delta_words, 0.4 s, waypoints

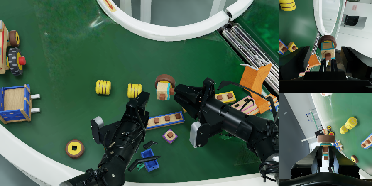R 95 840 405, -77 24 59, 1 93 -36, 13. L 15 835 369, 37 32 87, 0 -94 34, 54. Camera 1019, 0 90 43, 100 0 0

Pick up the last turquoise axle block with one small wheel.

R down 9 near 3 tipleft 1 close 13 L right 12 down 1 near 9 tipnear 2 cw 3 tipright 2 open 1
